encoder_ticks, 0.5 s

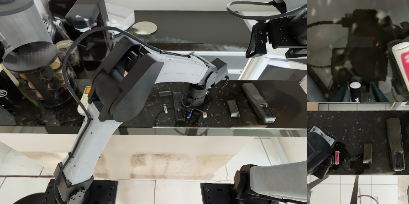R joints -12 77 97 -85 -7 -11, 271 -265 303, 46 3 -89, 2 -100 -2, 98. L joints -51 129 99 -50 -4 -23, 303 -130 14, 17 -8 -98, -46 -89 0, 20. Camera -84 8 550, 62 3 -78, 3 -100 -1
1912,2921,3157,1086,1968,1920,98,1463,3518,3175,1478,1997,1781,20

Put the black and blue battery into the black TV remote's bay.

1912,2921,3157,1086,1968,1920,94,1463,3520,3169,1478,1998,1784,14
